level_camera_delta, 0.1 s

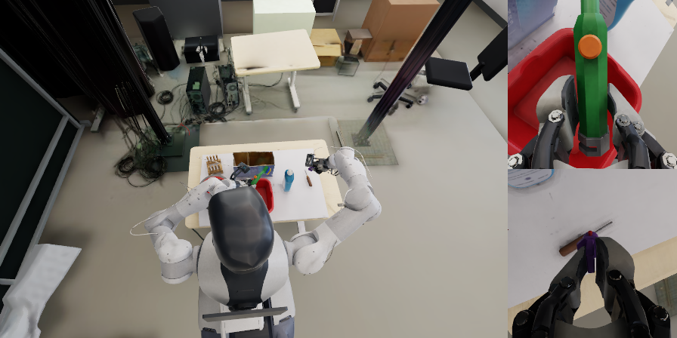R 346 1141 637, -44 86 26, 26 -15 95, 7. L -4 1113 517, 74 59 34, 63 -42 -65, 28. Camera 1294, 0 87 49, 100 0 0

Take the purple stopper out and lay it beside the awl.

R540543468485495473493 L519519440506519510472
